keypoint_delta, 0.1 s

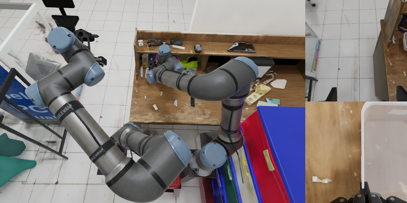R 83 956 778, 0 100 9, 7 -9 99, 3. L -281 593 570, -2 87 50, 100 3 -1, 87. Camera 1034, 2 86 52, 100 -2 0

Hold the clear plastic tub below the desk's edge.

R500480501499499505499499496
